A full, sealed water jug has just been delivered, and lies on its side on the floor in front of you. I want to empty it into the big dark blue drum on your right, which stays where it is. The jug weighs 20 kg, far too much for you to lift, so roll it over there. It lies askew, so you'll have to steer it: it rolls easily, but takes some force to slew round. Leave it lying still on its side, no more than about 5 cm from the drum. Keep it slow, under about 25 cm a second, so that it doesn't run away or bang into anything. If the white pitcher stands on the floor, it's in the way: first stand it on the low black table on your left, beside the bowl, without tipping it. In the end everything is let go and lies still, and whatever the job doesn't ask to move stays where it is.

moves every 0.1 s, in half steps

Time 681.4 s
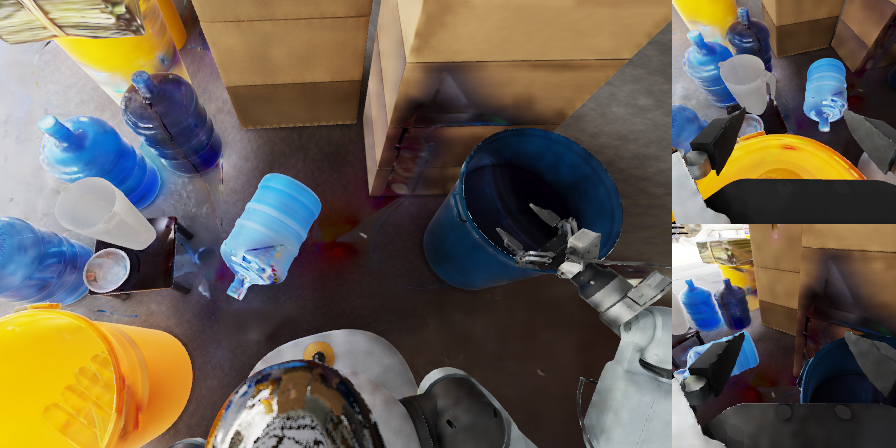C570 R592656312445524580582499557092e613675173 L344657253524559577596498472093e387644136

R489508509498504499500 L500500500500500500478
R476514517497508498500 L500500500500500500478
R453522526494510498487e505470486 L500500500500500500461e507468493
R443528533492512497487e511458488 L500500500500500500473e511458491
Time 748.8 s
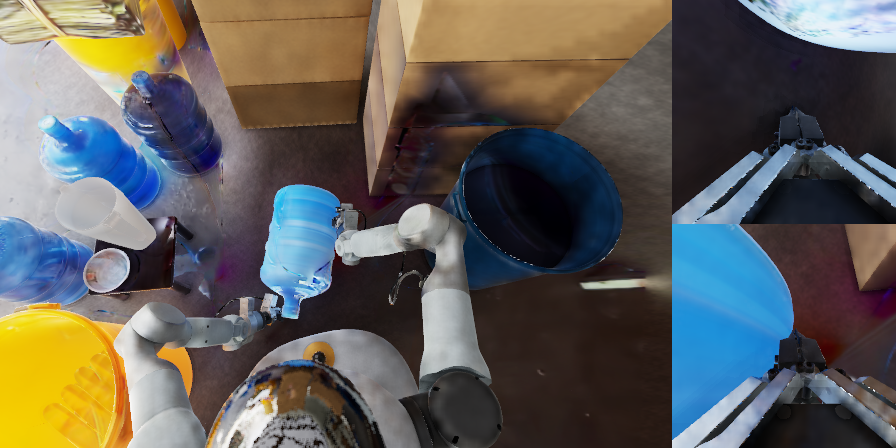C570 R509803372490573567599510504000e559668306 L467836281559574530580443482000e399692252

R482502495 L507502497
R482502495 L507502497
R482502495 L507502497
R482502495 L507502497
R482502495 L507502497
R482502495 L507502497
R482502495 L507502497
R482502495 L507502497
R480502493 L507502497
R480502493 L507502497
R482502495 L507502497
R482502495 L507502497
R482502495 L507502497
R480502493 L509498497500500497500
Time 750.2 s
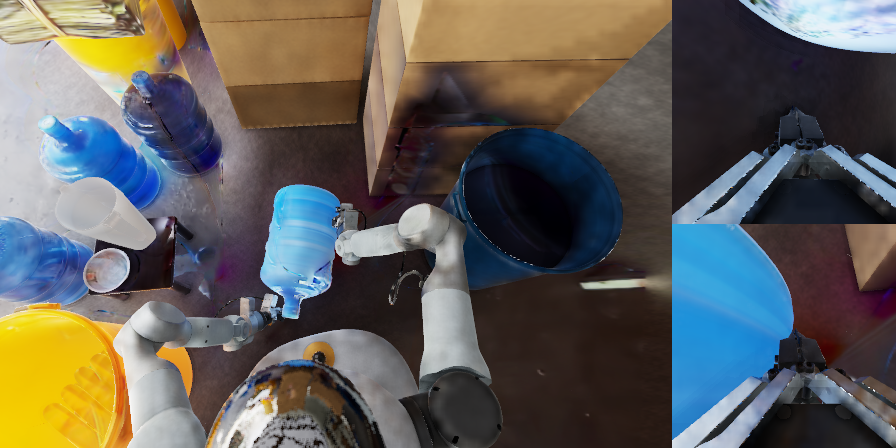C570 R509803372490573567599510504000e559668306 L467836281559575531581444482000e399692252

R480502493 L511492498500500490500
R482502495 L516492499500502486500
R482502495 L514494500500502486500
R480502493 L513498502500502486500
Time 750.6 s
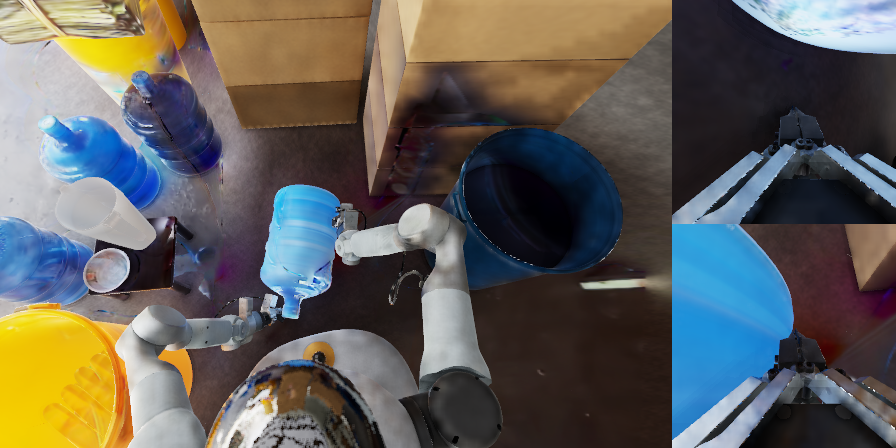C570 R509803372490573567599510504000e559668306 L469834281566569529575437481000e399694250

R480502493 L512502504502500487500
R480502493 L508506503502500494500
R480502493 L504506501
R480502493 L505502503
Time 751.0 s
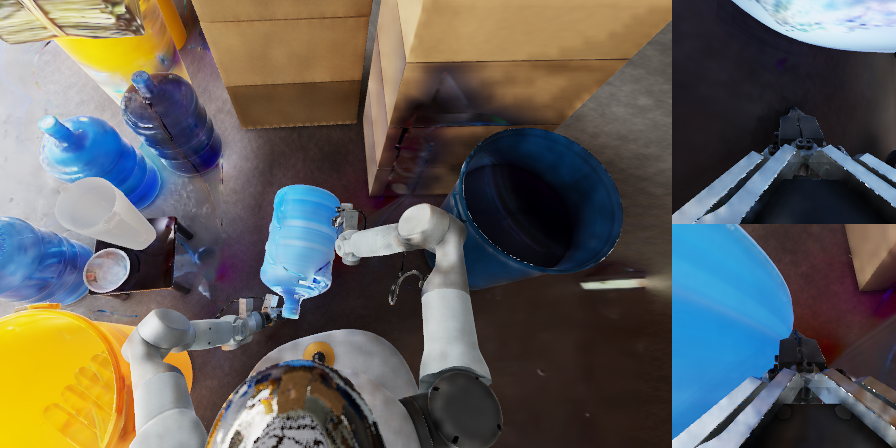C570 R509803372490573567599510504000e559668306 L471835281569566530572434480000e400697248

R482502495 L503502500
R482502495 L500502500499498502500
R482502495 L498502499499498504500
R482502495 L498502499500498507500
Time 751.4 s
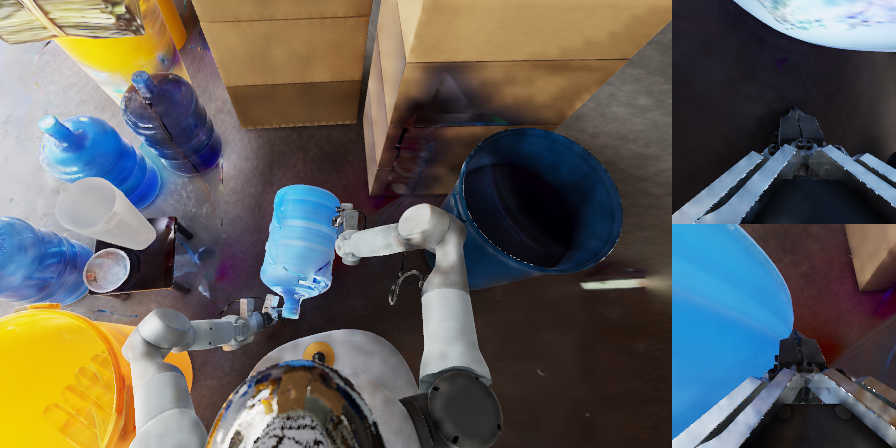C570 R509803372490573567599510504000e559668306 L471835281568567530573435481000e401697249

R481502496 L498502499500498507500
R481502496 L498502499500496507500
R481502496 L500502497499496509500
R481502496 L501502498499496509500
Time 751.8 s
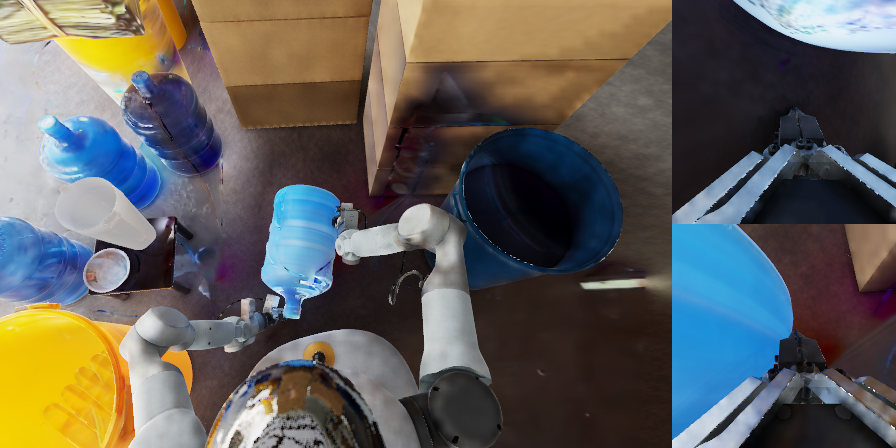C570 R509803373490573567599510504000e559668306 L470835281564570532577438482000e400695250

R481502496 L502502497497498508500
R481502496 L502502497497498508500
R500500500500500500500 L500500500500500500500
L500500500500500500500
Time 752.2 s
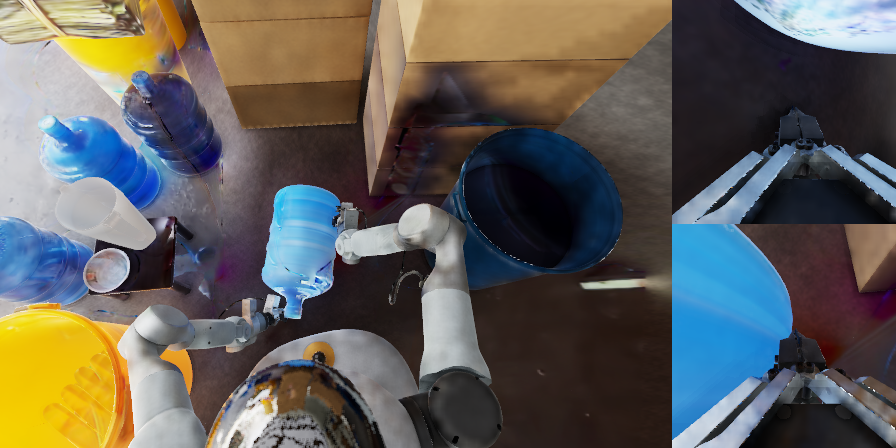C570 R509803373490573567599510504000e559668306 L470835281562572532578440483000e400694250

hold
hold
hold
hold
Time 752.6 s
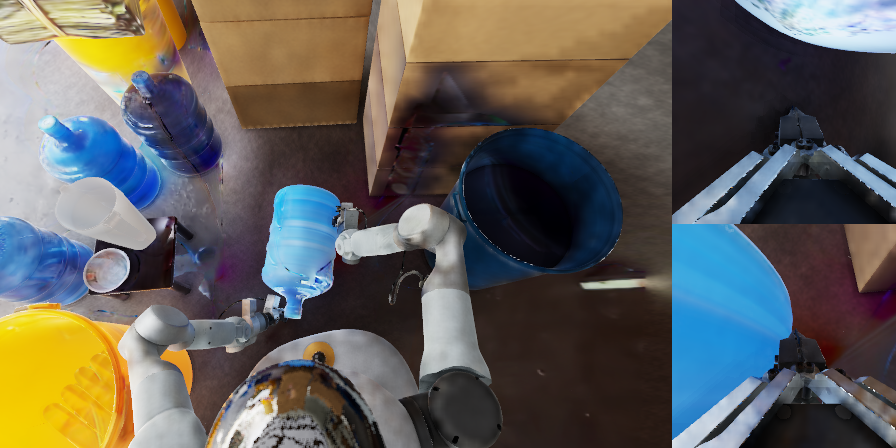C570 R509803373490573568599510503000e559668306 L470835281562571532578440483000e399694250

R513496495 L476490503499496504500
R530492489 L453480504499494509500
R543488484 L442468506499494512500
R557490481 L448462505498494510500
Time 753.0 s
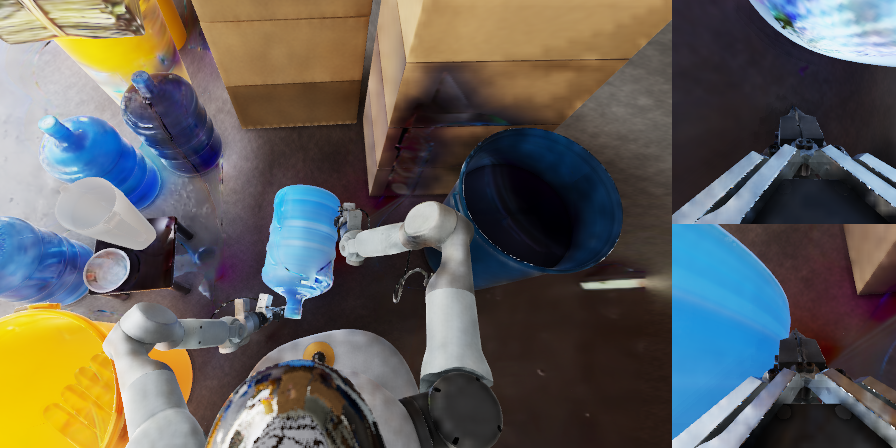C570 R511800371488572568599512505000e563664306 L461832282556576533582445487000e394687251

R551466479499502494500 L449442503500506507500
R542440475501502496500 L442424503503520507500
R531416470502500497500 L435410509505526511500
R531406463502500494500 L438402508505526511500
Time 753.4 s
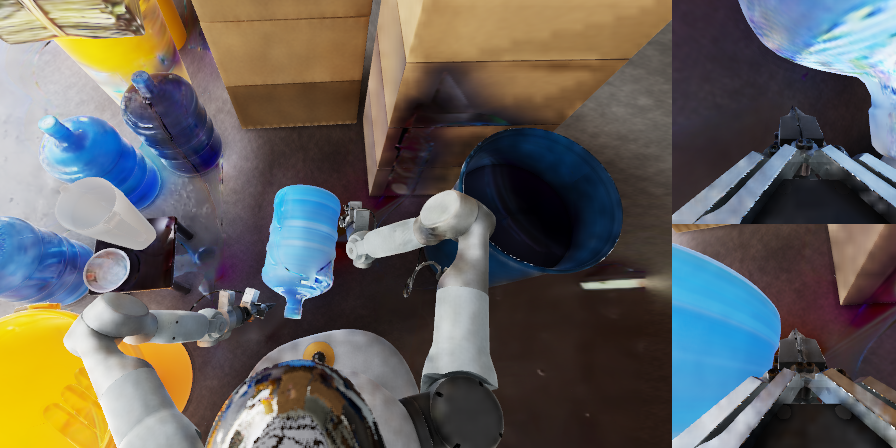C570 R515788368488571570599510506000e568654308 L450820282555579528584450476000e386673254

R529402462502500494500 L442402520503528509500
R526400462502500497500e564428486 L443406533503530509500
R531402463502500497500e574436478 L450414565507530507500
R529402462501502496500 L454426580508528506500
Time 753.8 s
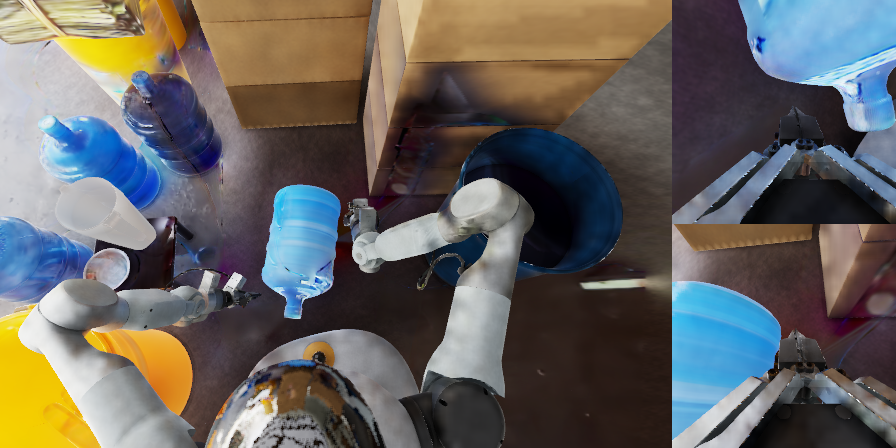C570 R518763362488568572599508509000e579638305 L438800290555582518579457456000e383652258

R523416467 L464448582508522506500
R526432474501500496500e557462471 L472462578508516506500
R530442477e563478469 L479472568507516505500
R527466482 L486480549503510502500
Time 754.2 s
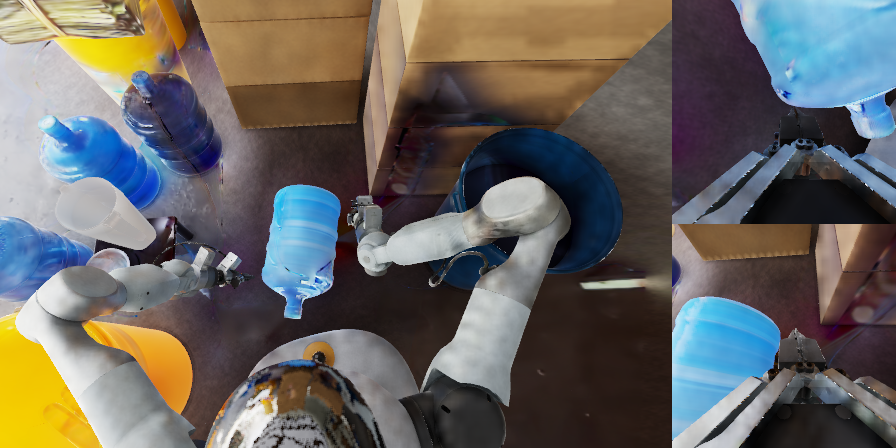C570 R519748358488567573599506510000e589628300 L433793304554583515574462445000e386646262

R524460487501502498500 L487480554505510503500
R534452487503502495500 L488478560505514503500
R539442486503502495500e559480461 L485472577508516503500
R531466487e552500468 L487480554506510502500
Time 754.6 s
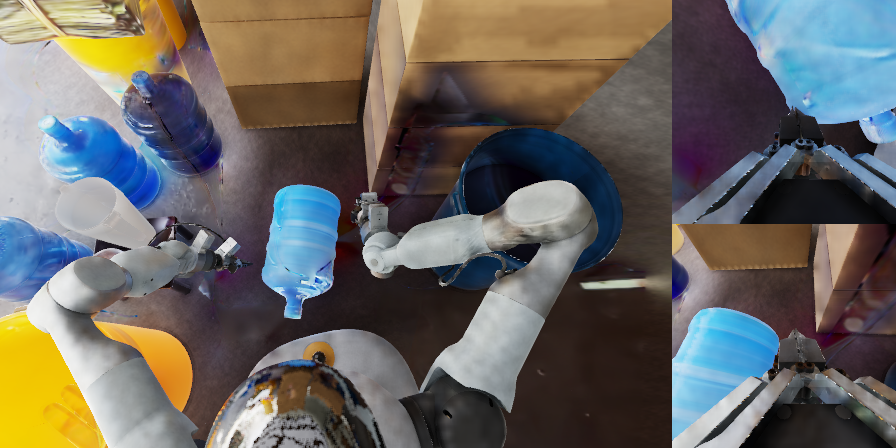C570 R522737357488564576599505512000e595623295 L431789315554583512569465437000e390645265

R536466491501506498500 L496490541503506502500
R541454494504504498500 L506494536
R547442496507504497500 L514492546502506501500
R539470493 L507496529
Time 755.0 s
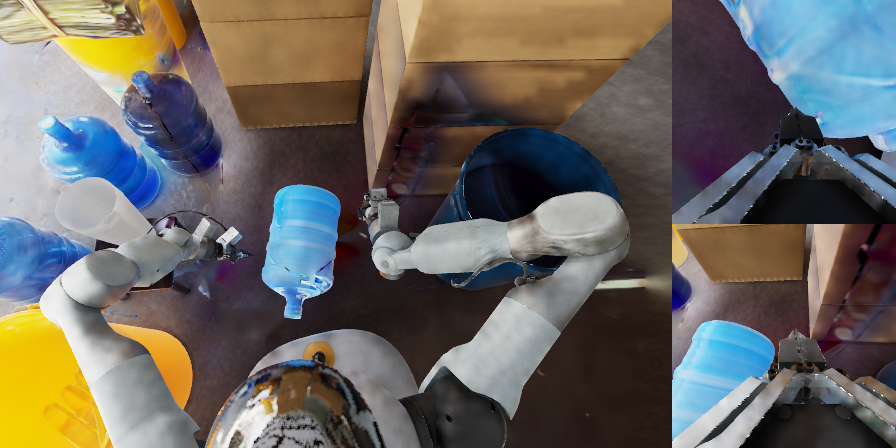C570 R526726357488560579599505511000e604620288 L432787323553584511568466435000e393646268

R536470494502502497500e545498460 L513500524
R545458495502502497500e557498447 L520506524
R553444498504506498500 L530504533
R537468496 L517500521
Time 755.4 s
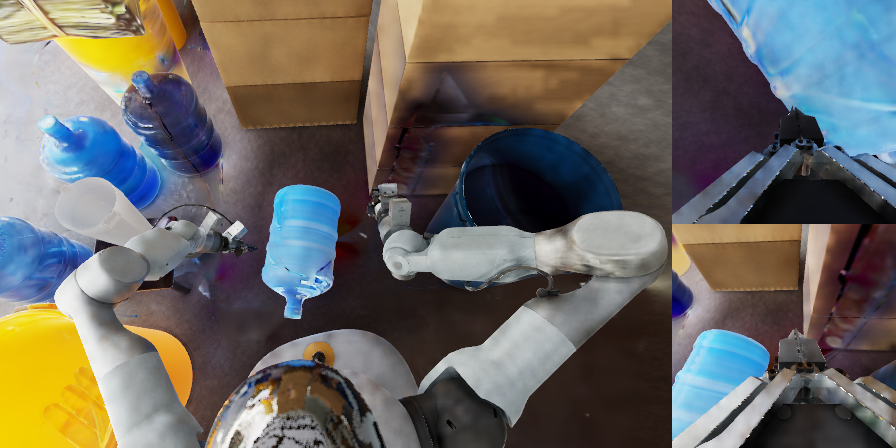C570 R532716357488557581599503512000e613618279 L436788328553584511567466434000e397648271

R535470495504504498500 L513500516
R543458494504502498500 L519502515
R549446495504504498500 L528504519
R534470497 L516502511
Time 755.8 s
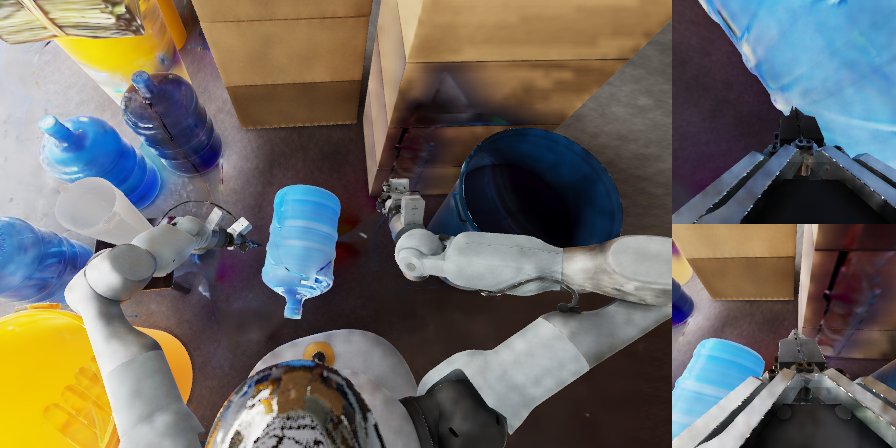C570 R537706357489554584599502512000e620618269 L439789331553584511567466434000e399650272

R534470497503504500500e538524449 L511500505
R543460494504502498500e552538429 L512500501
R549444495506504499500 L517500500
R532470496 L513500499
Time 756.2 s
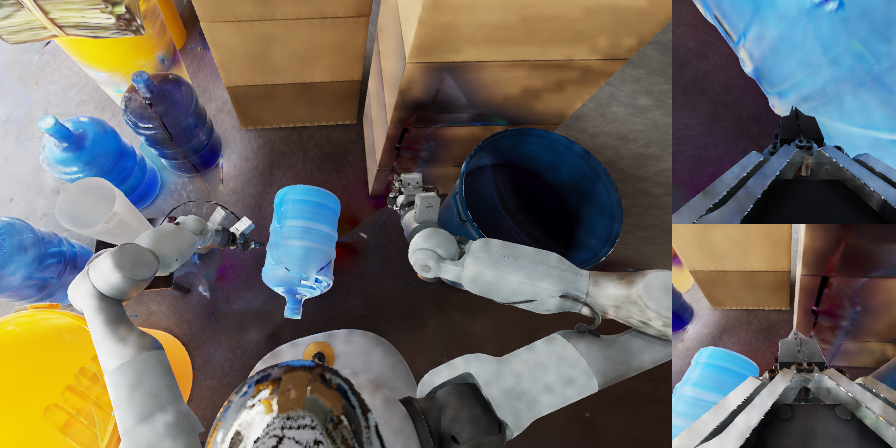C570 R542696357489550586599500513000e628624257 L441789331553584511567466434000e400650273

R528474498502504501500 L513498499
R532472496501504498500 L513498499
R533468498503504500500 L516498499
R527476497e522562454 L512496501
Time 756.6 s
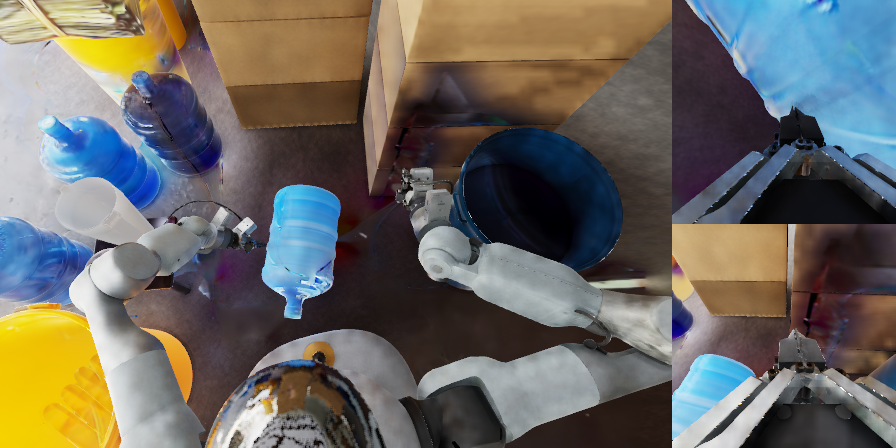C570 R546688357489547588599499513000e633631249 L443789331553584511567466434000e400650273

R525484496500502500500e516558463 L509496501
R519494497 L506496502
R515502496 L504496501
R515502496 L503496502
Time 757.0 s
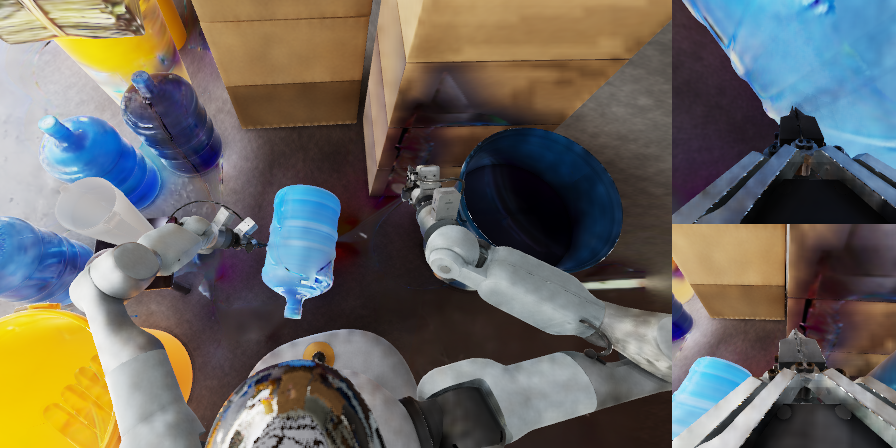C570 R549684357489546588599499513000e635639244 L444789331553584511567466434000e401650273

R514498498499504502500 L503498502
R512500496
R512504496 Le492504494
R514504498 Le492506494
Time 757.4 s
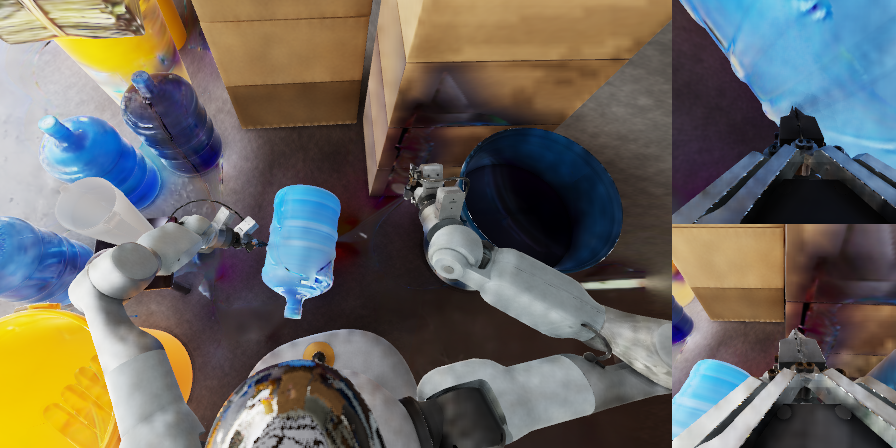C570 R550682357489545589599499512000e635642242 L444788331553584511567466434000e400650273

R514502498498502499500
R514504498 L498504496
R509508497 L497502498
R507510497
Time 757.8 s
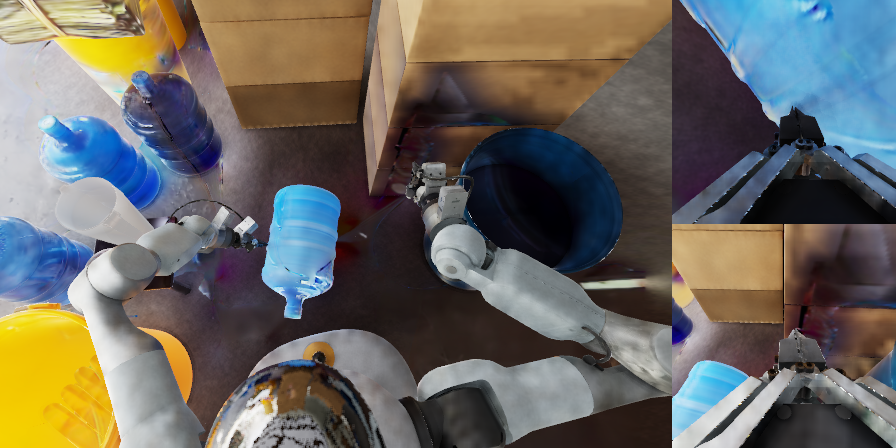C570 R550680357490544589599499512000e636644241 L444789331553584511567466434000e400650272

R507512497
R508514496
R508514496
R508514496
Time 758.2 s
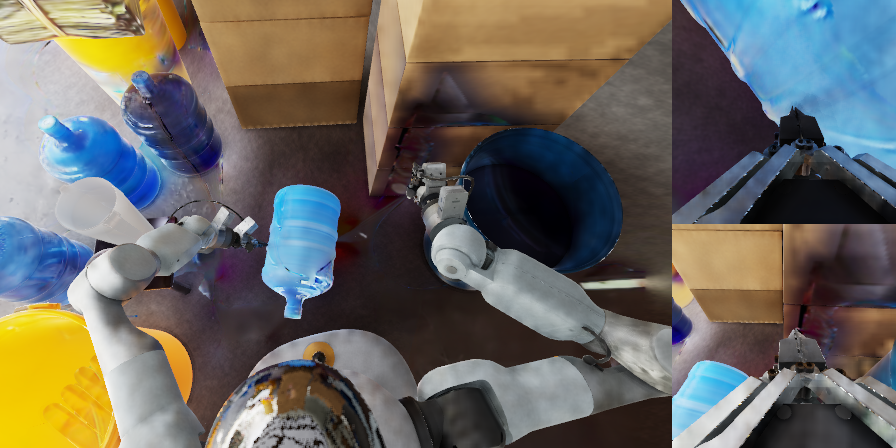C570 R551680357490544589599498512000e636644241 L444789331553584511567466434000e400650272

R505512496
R504508498
R503506500
R503504500
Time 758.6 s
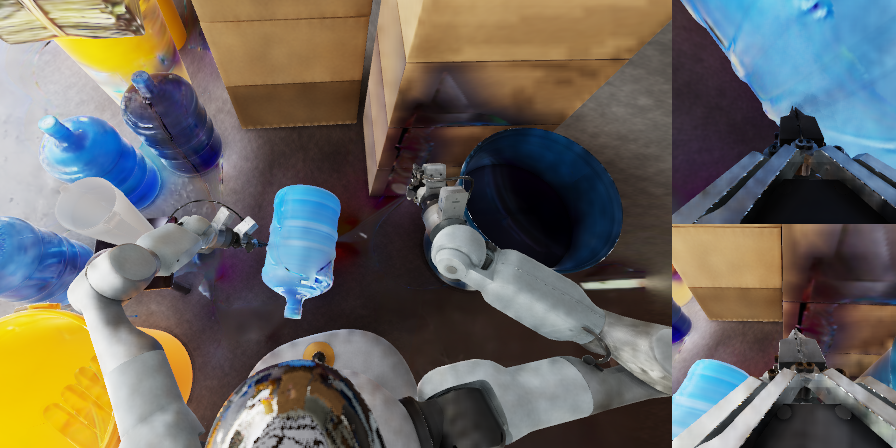C570 R551682356490545589599499512000e636645241 L444789331553584511567466434000e400650272

hold
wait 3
L506498499
L510496500
L516494499
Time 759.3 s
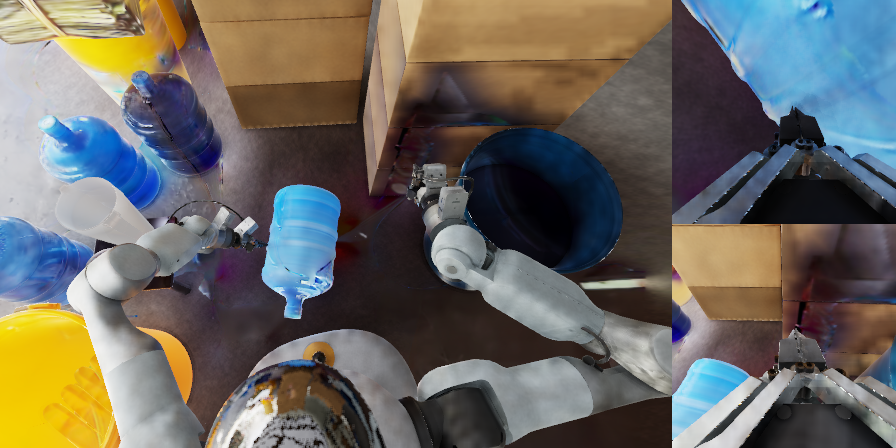C570 R551682356490546588599499511000e636645241 L444789331553584511568467434000e400650272

L520492499
L526488498
L533488498
L537486496
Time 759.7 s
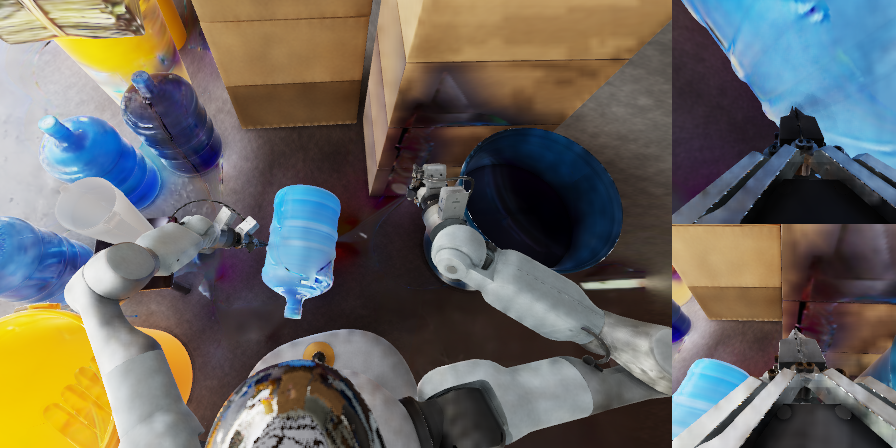C570 R551682356490546588599499511000e636645241 L444788331551585512569468435000e400649272

L541486497
L547482496499502494500
L549482495500502493500
L558480494500504493500
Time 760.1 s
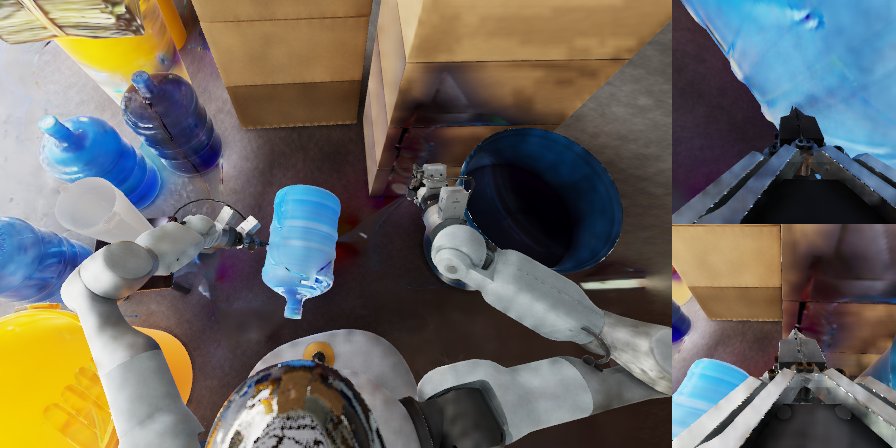C570 R551682356490546588599499511000e636645240 L446787331550586512570469435000e400646273

L563480493499504492500
L571476493499504492500
L573476493500504493500
L575478494500504493500e505492503
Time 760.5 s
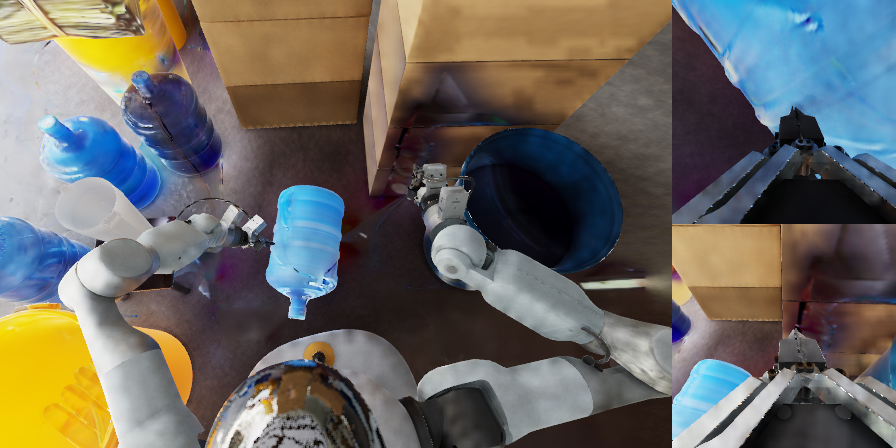C570 R551682356490546588599499511000e636645240 L451783331551585512569468435000e400644273

L569480495e503496502
L571482493
L577482490
L580482490
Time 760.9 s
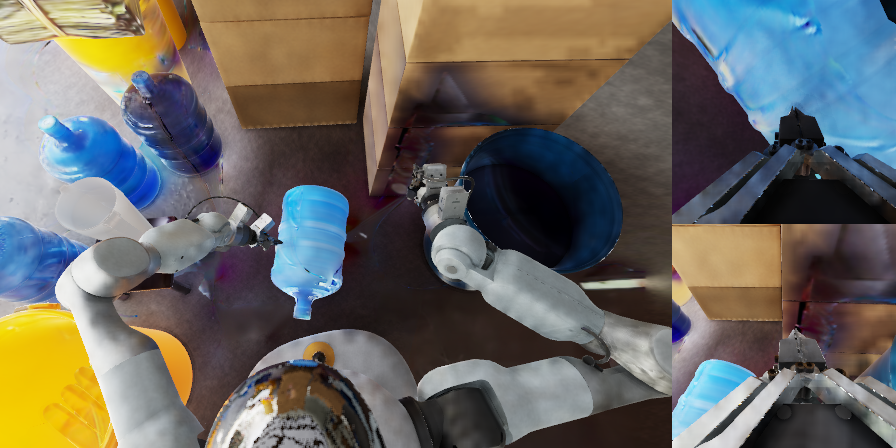C570 R551682356490546588599499511000e636645240 L461779331553584512568466435000e400642273

L576486489
L558492490
L500500500500500500500
L500500500500500500500
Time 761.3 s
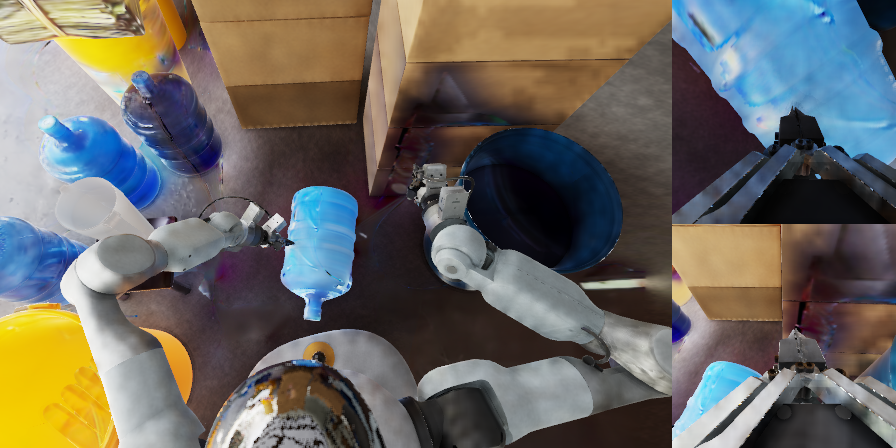C570 R551682356490546588599499511000e636645240 L468777330554583511567465434000e402641274

L481504506
hold
L506500499
hold
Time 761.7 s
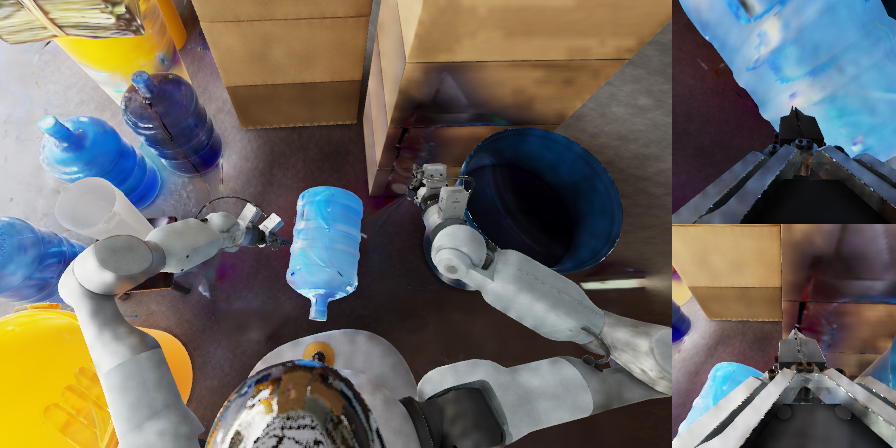C570 R551682356490546588599499511000e636645240 L467778330553584512568466435000e402641274

hold
hold
hold
hold
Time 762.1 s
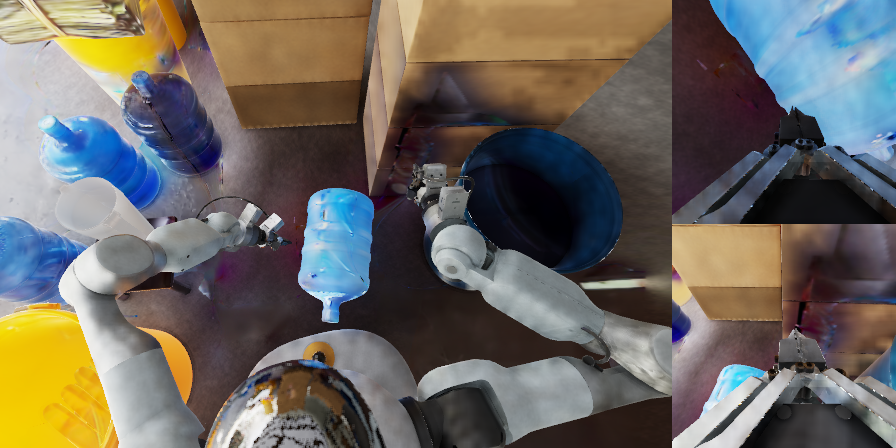C570 R551682356490546588599499511000e636645240 L467778330553584512568466435000e402641274

hold
hold
hold
hold
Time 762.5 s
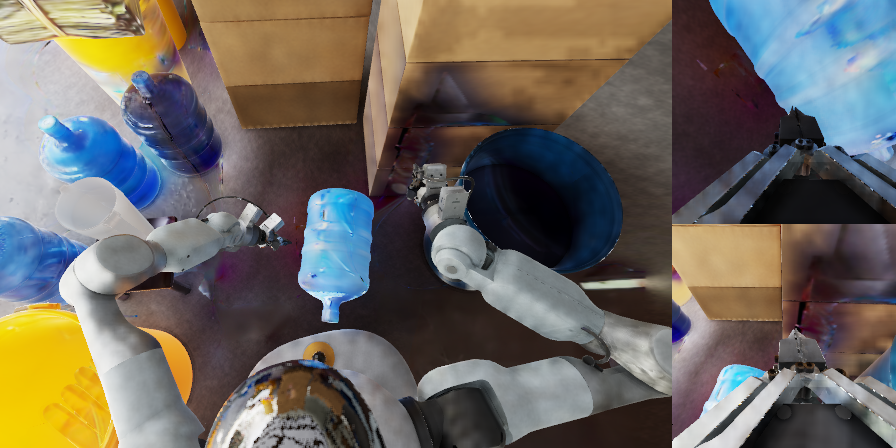C570 R551682356490546588599499511000e636645240 L467778330553584512568466435000e402641274

hold
hold
hold
hold
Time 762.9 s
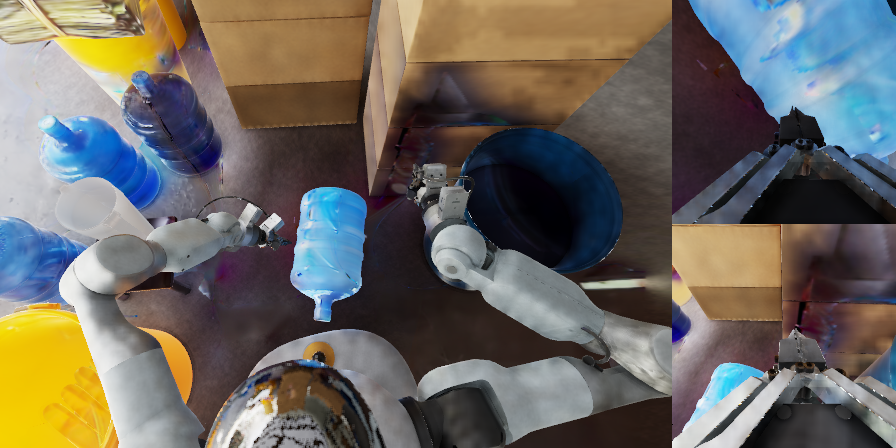C570 R551682356490546588599499511000e636645240 L467778330553584512568466435000e402641274

hold
hold
hold
hold
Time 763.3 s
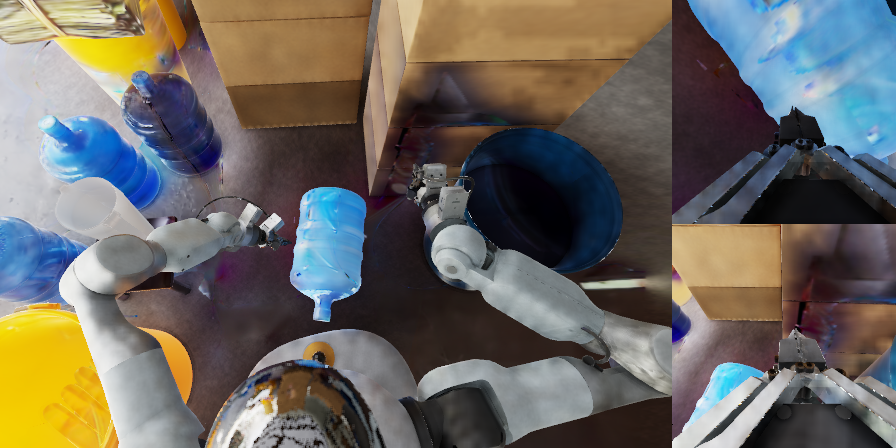C570 R551682356490546588599499511000e636645240 L467778330553584512568466435000e402641274

hold
hold
hold
hold
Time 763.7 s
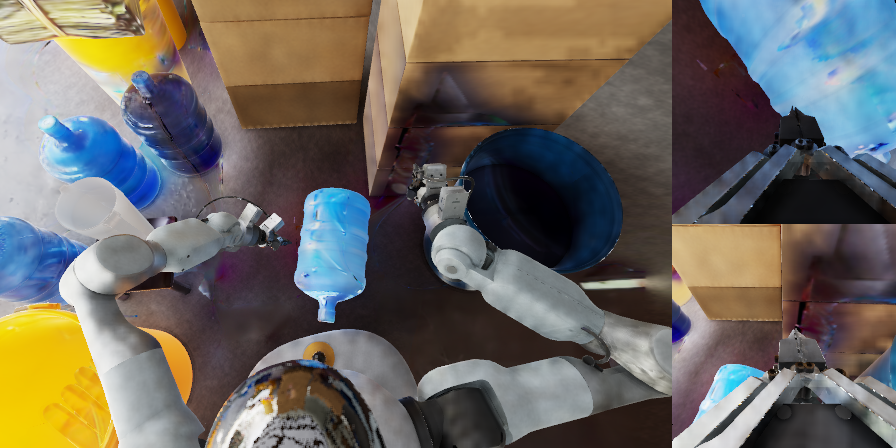C570 R551682356490546588599499511000e636645240 L467778330553584512568466435000e402641274

hold
hold
hold
hold
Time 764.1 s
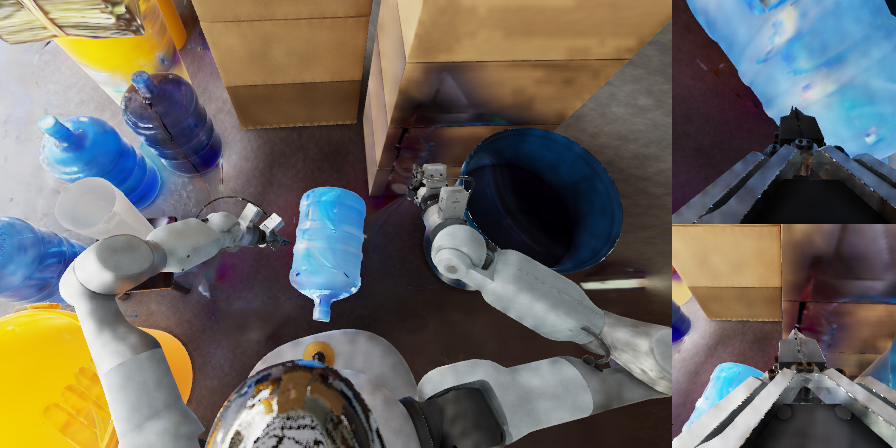C570 R551682356490546588599499511000e636645240 L467778330553584512568466435000e402641274

hold
hold
hold
hold
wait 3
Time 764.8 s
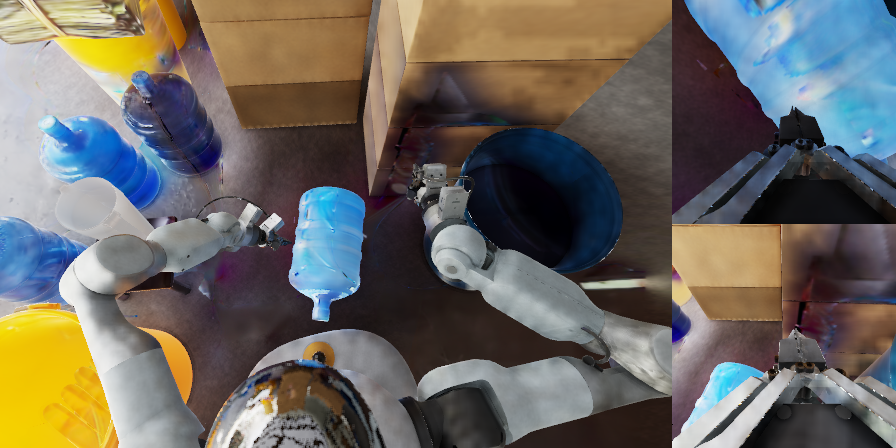C570 R551682356490546588599499511000e636645240 L467778330553584512568466435000e402641274

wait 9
L508504499
L517508497498502499500
L526514494
L526516491
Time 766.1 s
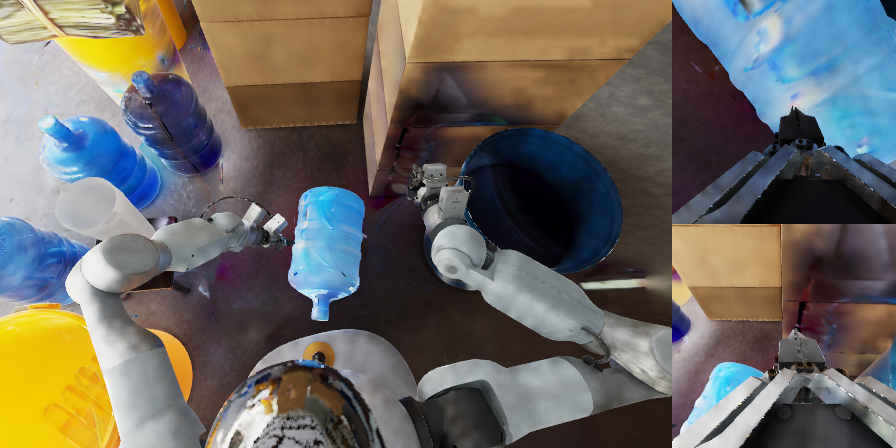C570 R551682356490546588599499511000e636645240 L470779330554584511567466434000e404642275

L521514490
L517510493e495518497
L516510494e493520495
L513508495
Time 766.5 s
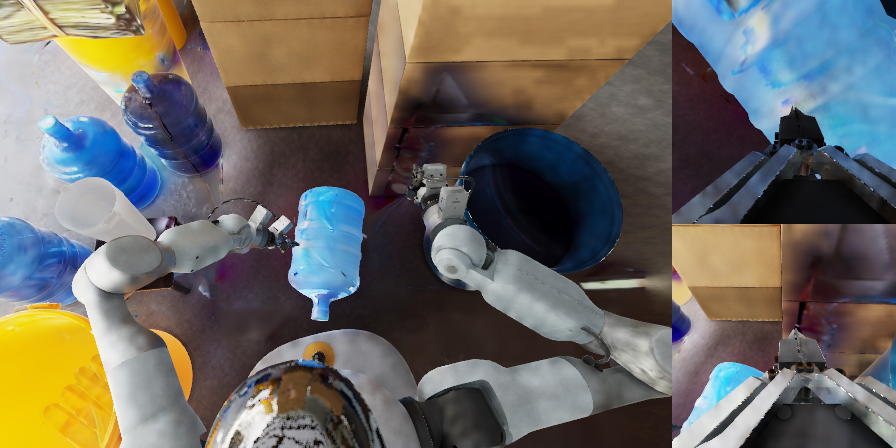C570 R551682356490546588599499511000e636645240 L474781329554584511567465434000e404645275

L511504495
L513500495
L517496493
L522494493
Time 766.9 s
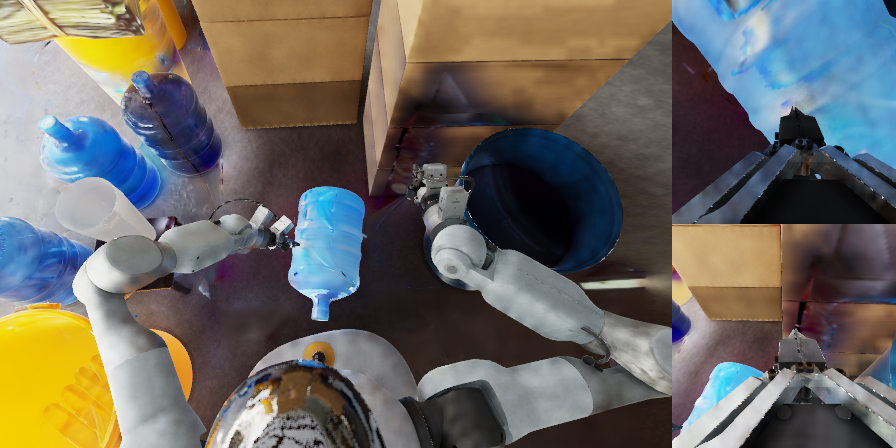C570 R551682356490546588599499511000e636645240 L474781329553584512568466435000e404645275

L527492492e495508497
L533490491e493510495
L538490490
L542490488499502494500
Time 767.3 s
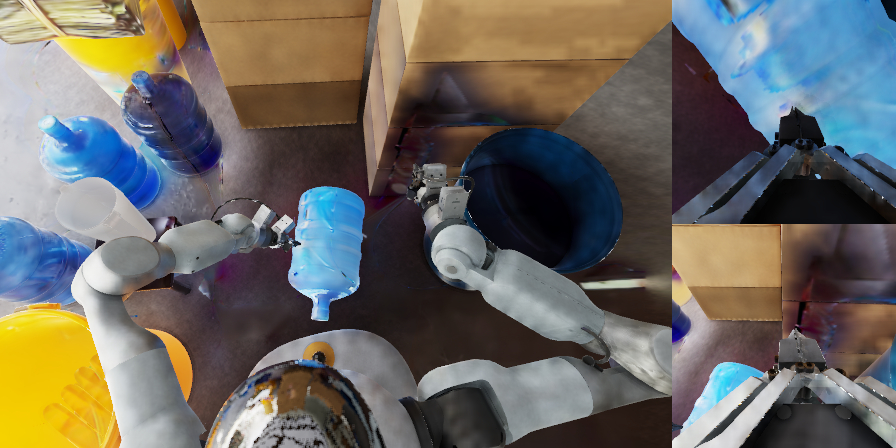C570 R551682356490546588599499511000e636645240 L475780330551585512569468435000e403645275

L550488488499504494500
L555486487499504494500
L560484488499504494500e505510503
L560486491499502494500e503512502
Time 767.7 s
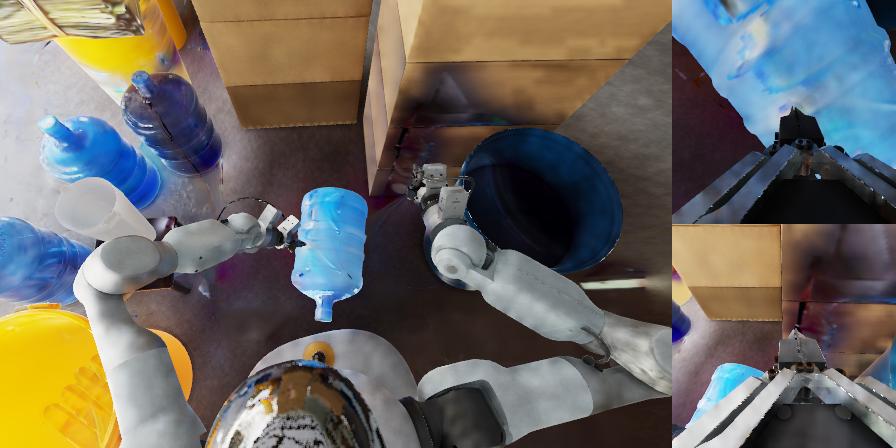C570 R551682356490546588599499511000e636645240 L482778329553584511568466434000e404645275

L555488492
L538494490
L534494490
L533494491
